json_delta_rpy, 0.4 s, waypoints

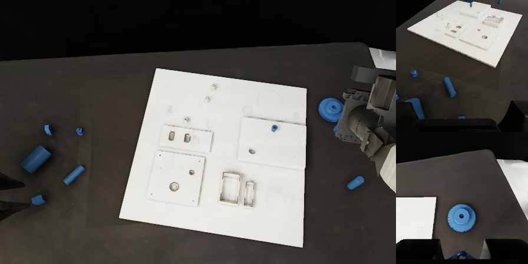R 456 -358 71, 68 -16 -71, -23 -97 0, 11. L 348 314 69, 29 -81 -51, -94 -34 -1, 42. Camera 154 -14 735, 42 -4 -91, -7 -100 1

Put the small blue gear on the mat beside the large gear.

{"right": {"position": {"x": -1.2, "y": 0.4, "z": -38.8}, "rotation": {"roll": 0.3, "pitch": 1.0, "yaw": 0.0}, "grip": 0.08}, "left": {"position": {"x": 0.0, "y": 0.0, "z": 0.2}, "rotation": {"roll": 0.1, "pitch": -0.1, "yaw": 0.0}, "grip": 0.56}}
